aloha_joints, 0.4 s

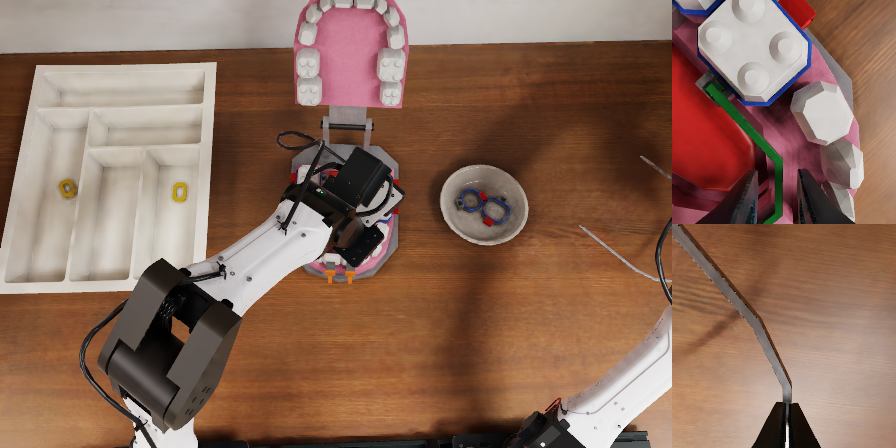R joints -45 141 135 -83 0 -53, 340 -590 100, 1 -1 -100, 13 -99 1, 3. L joints -39 111 77 -37 2 9, 337 -20 71, 22 -24 -95, -73 -69 0, 21. Camera 32 30 906, 36 -2 -93, -3 -100 1
[-0.674, 1.932, 1.346, -0.645, 0.037, 0.151, 0.22, -0.787, 2.463, 2.361, -1.452, -0.002, -0.923, 0.03]

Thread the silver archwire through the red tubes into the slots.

[-0.675, 1.942, 1.337, -0.638, 0.040, 0.160, 0.23, -0.790, 2.476, 2.541, -1.575, -0.008, -0.925, 0.00]
